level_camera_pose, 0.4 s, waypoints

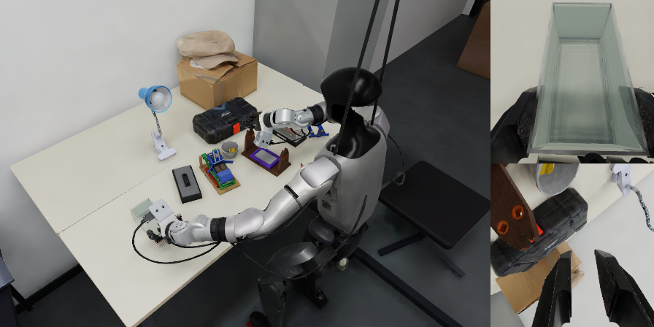R -3 816 1013, -73 53 44, -68 -60 -42, 21. L -261 914 653, -56 57 59, 72 -1 69, 68. Camera 961, 0 71 71, 100 0 0
R499704503427553544432440458021 L435729413444557559572499569068

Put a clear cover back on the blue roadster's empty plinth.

L448713448465554577591500542027
